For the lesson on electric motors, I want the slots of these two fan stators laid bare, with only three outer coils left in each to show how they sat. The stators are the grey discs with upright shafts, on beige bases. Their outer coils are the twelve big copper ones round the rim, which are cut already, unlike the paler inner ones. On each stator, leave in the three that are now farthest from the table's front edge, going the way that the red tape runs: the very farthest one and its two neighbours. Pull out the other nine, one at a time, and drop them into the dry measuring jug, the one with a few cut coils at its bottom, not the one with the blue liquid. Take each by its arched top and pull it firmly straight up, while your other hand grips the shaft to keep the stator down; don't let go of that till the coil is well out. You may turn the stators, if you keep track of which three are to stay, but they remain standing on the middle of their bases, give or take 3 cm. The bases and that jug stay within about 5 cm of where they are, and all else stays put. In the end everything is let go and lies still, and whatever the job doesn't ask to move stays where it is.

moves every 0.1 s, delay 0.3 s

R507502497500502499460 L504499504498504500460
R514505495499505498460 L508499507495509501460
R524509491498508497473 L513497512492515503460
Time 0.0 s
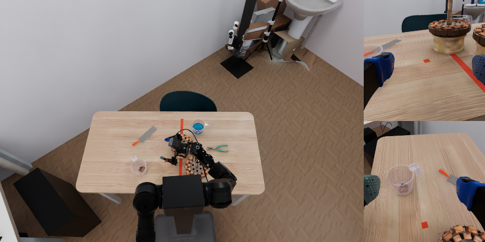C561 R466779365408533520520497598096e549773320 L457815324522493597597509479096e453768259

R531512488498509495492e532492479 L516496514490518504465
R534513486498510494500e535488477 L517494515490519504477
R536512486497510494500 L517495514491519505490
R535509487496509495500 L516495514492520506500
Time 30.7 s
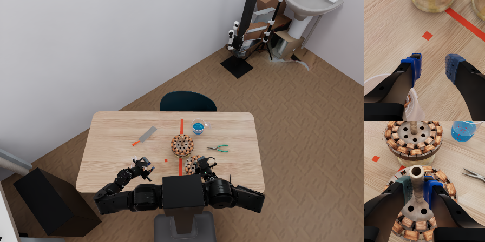C561 R513801353468557576591498541014e575758293 L451815352560561551564501423031e409748292

R502508495495501500490 L538500497501511499500
R502509494495501500490 L539499498501511499500
R501508494495501500490 L539498498501510498500
R502509495495501500490 L538498498501510498500
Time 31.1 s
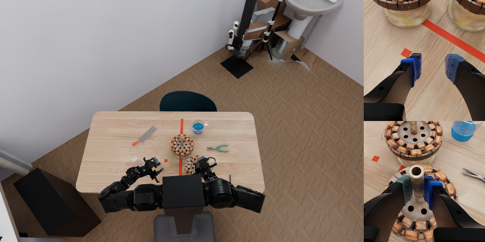C561 R513801353468557576591498541014e575758293 L465816351567560542552501415031e412753295

R502509494495501500490 L538499497501511498500
R502509494495501500490 L538499498501511498500
R502509494495501500490 L524498500501506499500e507505514
R502509494495501500490 L520500501501505500500e506503514
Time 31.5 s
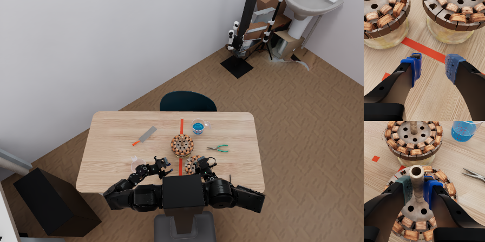C561 R513801353468557576591498541014e575758293 L479816350574559532539501408031e416758299

R502509494495501500490 L519502501501506500500
R502508495495501500490 L521502501501506499500
R502508495495501500490 L513501500500503500500
R502509495495501500490 L510503501500502500500
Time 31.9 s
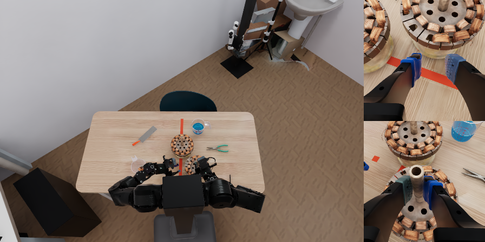C561 R513801353468557576591498541014e575758293 L488816349577558526531501405031e419761303

R502509494495501500490 L509504501500502500500
R502509495495501500490 L510505500500503500500e505501510
R502508495495501500490 L509503500e504500509
R503509495495501500490 L504501502
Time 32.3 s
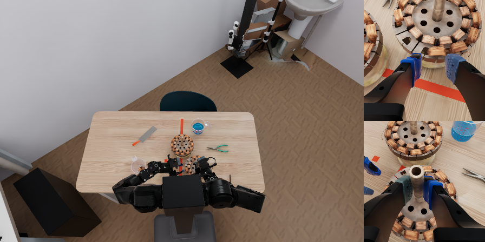C561 R513801353468557576591498541014e575758293 L493816349579557522526501403031e422763306

R502509495495501500490 L503502503
R502509495495502500490 L503505502
R502509495495502500490 L505506502
R502508495495501500490 L505505501
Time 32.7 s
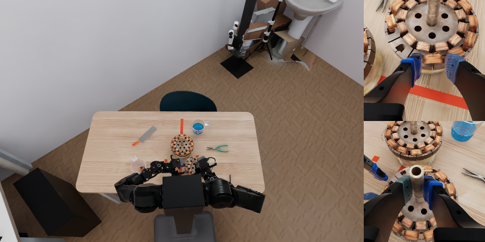C561 R513801353468557576591498541014e575758293 L496818349580557520523502403031e424764308

R502509494495501500490 L503503501
R502509494495501500490
R502509494495501500490
R502509494495501500490 L499501501
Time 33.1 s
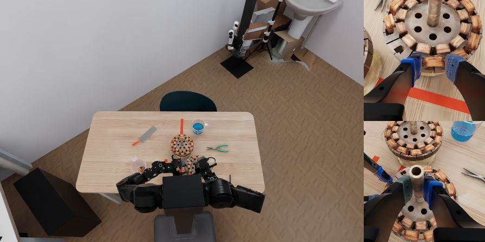C561 R513801353468557576591498541014e575758293 L498819349580557520523501403031e425765309

R502508495495501500490 L499501501
R502509495495501499490
R502509495495501499490
R502508494495501500490
R502508494495501500490 L500503500
R502509494495501500490 L501504500
R501508494495501500490 L501504500
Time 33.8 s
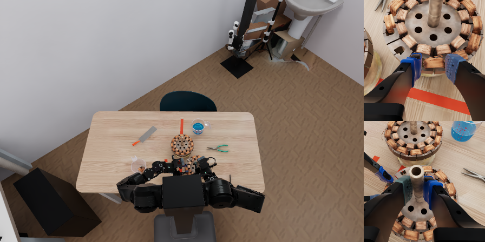C561 R513801353468557576591498540014e575758293 L498819349580557520524501403031e425766309

R501508494495501500490 L501504500
R502508494495501500490e496504490 L501503499
R502509494495501500490e495504488 L500503499
R502509494496501500490 L500502499500500500470
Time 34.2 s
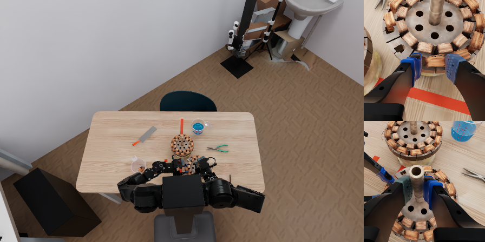C561 R513801353468557576591498540014e575758293 L498821350580557520524501403031e426766309

R501508494496501500490 L500501498500500501470
R502508495496501499490 L499501501501499502483
R502508495496501500490 L498501502501499501483
R501509494495500500490e495504490 L500496503501499499483
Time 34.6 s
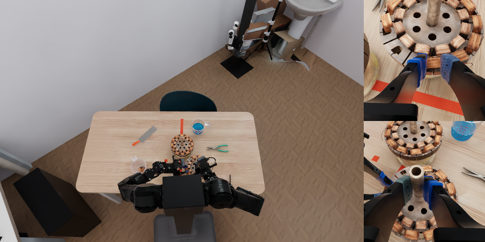C561 R513801353468557576591498540014e574759290 L499821349580556519523501403019e426766309

R502509494495500500490e494504488 L502492504501498497490
R503511493494502499490 L507485505501498494490
R503513491493502499490 L512478507501498490490
R502513491493501499490 L511473505501499490490
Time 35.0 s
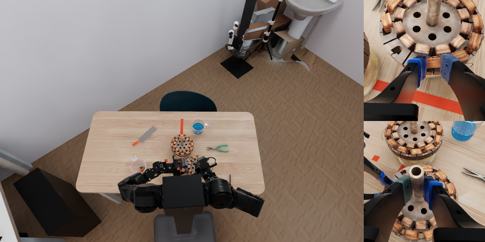C561 R513801353467557575591498541014e573760289 L499821349580557520523501403019e426766309

R502513491493501499490 L510468505501499491490
R501506496497500500490e496503492 L494472504501497496490
R499500500501500501490e494504491 L473485502500494502490
R500499501502501501527 L461493503500491503490
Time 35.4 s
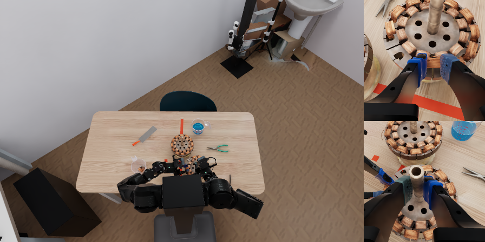C561 R513801353468557575591498541014e572761287 L501815350584551521525499403018e425765308

R499498501502501501527 L460499501499491503490
R499497502502500501521 L460503500498490503490
R498495503 L461502502499490503490
R499496503 L461503501499490503490
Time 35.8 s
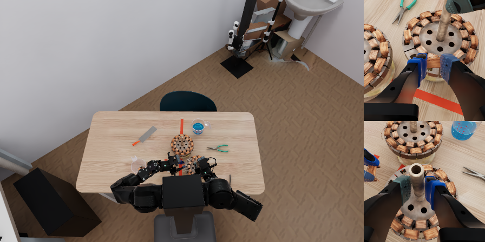C561 R513802353468557575591498540027e571762285 L493809352582550529533501405018e419761305

R499496503e496503495 L461503501499490503490
R499496503e495503494 L461503500498490503490
R499497502 L460503501498490503490
R499497501 L460503502498490503490
